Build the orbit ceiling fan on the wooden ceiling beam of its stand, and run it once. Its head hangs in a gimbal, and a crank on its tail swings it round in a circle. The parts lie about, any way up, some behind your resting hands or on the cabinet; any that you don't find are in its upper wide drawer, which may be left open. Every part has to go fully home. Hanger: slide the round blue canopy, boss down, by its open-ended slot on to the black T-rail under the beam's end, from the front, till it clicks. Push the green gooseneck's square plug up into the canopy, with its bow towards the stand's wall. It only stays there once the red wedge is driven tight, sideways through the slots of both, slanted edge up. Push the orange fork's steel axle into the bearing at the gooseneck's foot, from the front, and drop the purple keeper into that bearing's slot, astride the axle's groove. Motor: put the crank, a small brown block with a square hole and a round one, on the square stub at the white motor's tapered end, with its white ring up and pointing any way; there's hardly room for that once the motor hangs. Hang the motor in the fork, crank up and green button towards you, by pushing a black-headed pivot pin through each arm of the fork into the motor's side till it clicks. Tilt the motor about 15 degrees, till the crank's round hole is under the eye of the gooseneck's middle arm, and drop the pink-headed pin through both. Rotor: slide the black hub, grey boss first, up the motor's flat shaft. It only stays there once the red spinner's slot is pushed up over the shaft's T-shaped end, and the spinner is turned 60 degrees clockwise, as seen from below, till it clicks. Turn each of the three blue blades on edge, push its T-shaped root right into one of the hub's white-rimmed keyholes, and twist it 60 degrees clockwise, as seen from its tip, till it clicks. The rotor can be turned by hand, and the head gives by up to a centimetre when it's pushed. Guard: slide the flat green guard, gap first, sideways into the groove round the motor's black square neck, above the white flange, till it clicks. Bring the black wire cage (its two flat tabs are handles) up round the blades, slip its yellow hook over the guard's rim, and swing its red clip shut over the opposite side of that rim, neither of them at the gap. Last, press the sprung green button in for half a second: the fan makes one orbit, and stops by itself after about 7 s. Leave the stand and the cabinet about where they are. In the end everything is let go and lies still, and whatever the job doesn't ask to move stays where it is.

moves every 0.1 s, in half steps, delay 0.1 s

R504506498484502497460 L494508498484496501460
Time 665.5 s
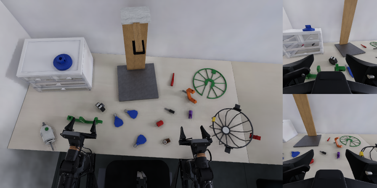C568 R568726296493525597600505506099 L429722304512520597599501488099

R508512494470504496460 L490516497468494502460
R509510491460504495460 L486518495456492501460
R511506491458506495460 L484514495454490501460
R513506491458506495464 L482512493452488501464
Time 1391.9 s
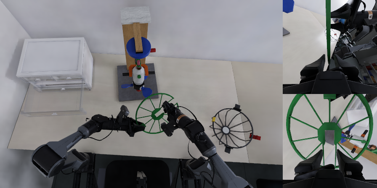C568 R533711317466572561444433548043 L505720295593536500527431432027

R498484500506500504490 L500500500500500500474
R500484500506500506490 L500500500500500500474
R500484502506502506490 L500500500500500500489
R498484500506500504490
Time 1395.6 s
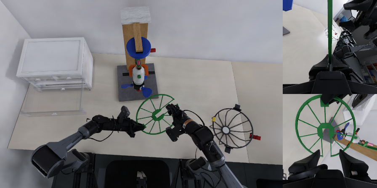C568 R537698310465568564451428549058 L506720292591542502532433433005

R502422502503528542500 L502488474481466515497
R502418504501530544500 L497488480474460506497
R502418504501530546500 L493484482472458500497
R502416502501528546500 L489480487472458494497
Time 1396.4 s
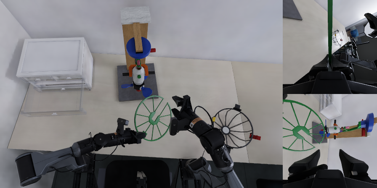C568 R536675312459552574503419559058 L506715284586546523551419471005

R507416490499524550500 L480466495470462476497
R507422490499522550500 L478464497470464472497
R505428490497520548500 L476464498470466470497
R503436492495520548500 L476460500474468466497
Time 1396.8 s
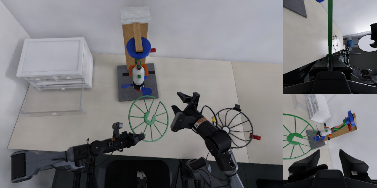C568 R536665312456544579530425559058 L503709281586539531543410495005

R502442494493518549500 L476456501476472465497
R502458496492516539500 L478462505480478471497
R502468498494512528500 L480470507487482479497
R500476498495508522500 L484478507491486483497
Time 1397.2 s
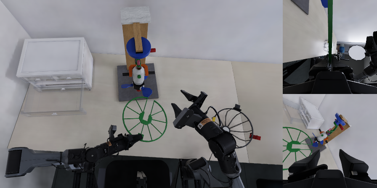C568 R536658311455538581551437558058 L501703280588530537528405512005

R500480500495508520500 L484480507491488485497
R500484502495508520500 L484480507491488485497
R500486500497506516500 L486484507495492490497
R500486500501502510500 L488490507500494494497
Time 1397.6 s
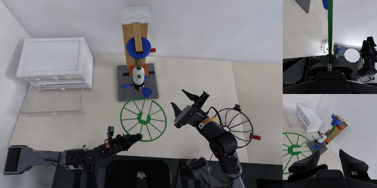C568 R536657311454537581557443559058 L500701280588527539521404518005

R502486500502502506500 L490494507500494496497
R502486500 L491496509
R502486498 L491496509
R502488498 L493498508
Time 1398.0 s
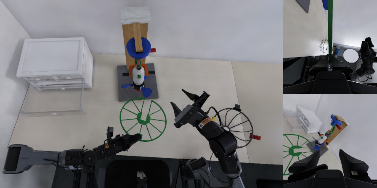C568 R536657312454537581559445559058 L500700280588526540519404520005

R504488498 L493498508
R502488498 L493498508
R502488498 L493498508
R504488500 L493498508
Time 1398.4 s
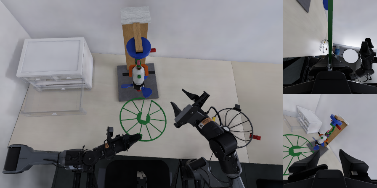C568 R536657312454537581560446559058 L500700280588526540519404520005

R502488500 L493498508
R502488498 L493498508
R502490498 L493498508
R502488498 L493498508
R498488504497506514500 L486484507495492488497
R495488510488510527500 L478470505486486475497
R491492515480514537500 L483466517484480473497
R487496517476514540500 L490468529484474475497
R487500517475516542500 L505482552495466486497
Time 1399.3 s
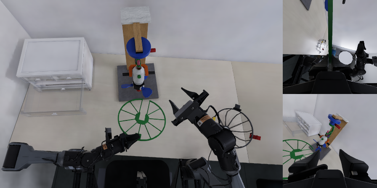C568 R535657314454538580569459560058 L498697280588520544507405530005

R487500519475516542500 L520490567502460494497
R489502519475516542500 L529500578508458500497
R489500519475516542500 L529506582512460503497
R489500519474518540500 L519506575510470503497
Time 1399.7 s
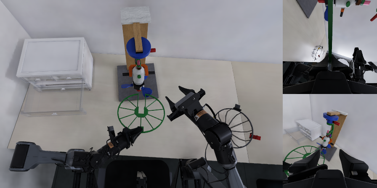C568 R532660318452542577581488558058 L503699291576521562501405531005

R489500521474518540500 L508500566510480501497
R489498519476518540500 L501494542508490498497
R489498519474518540500 L499490522506496498497
R489498521474520540500 L500490508
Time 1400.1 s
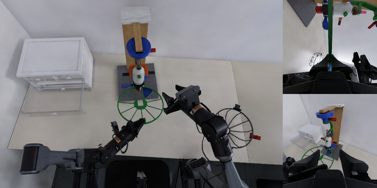C568 R529663321451545574586514549059 L504700299571519568499404528005

R491498521474520540500 L500494504
R491500521474520540500 L500492504
R491500521474520540500 L498492504
R491500521476520538500 L498492504
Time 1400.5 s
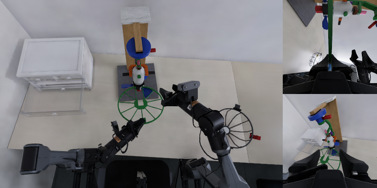C568 R527665325449548572585539534059 L504700299571519568499404528005

R491498521476520538500 L498492504
R491498523476522538500 L498492506
R493496522476522538500 L498492506
R493496522476522538500 L500492504
